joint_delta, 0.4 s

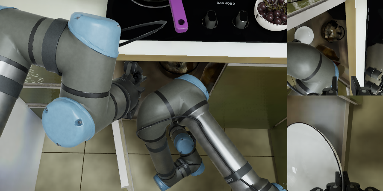R joints -55 -177 -119 57 75 115, 505 -165 -632, 55 6 -83, -83 -7 -56, 6. L joints -106 -82 -87 121 -81 82, 365 -14 92, 61 -31 -73, 75 -8 66, 24. Camera 61 -30 694, 41 1 -91, 3 -100 0

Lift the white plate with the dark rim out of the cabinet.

R480483480553551414494 L500500500500500500499
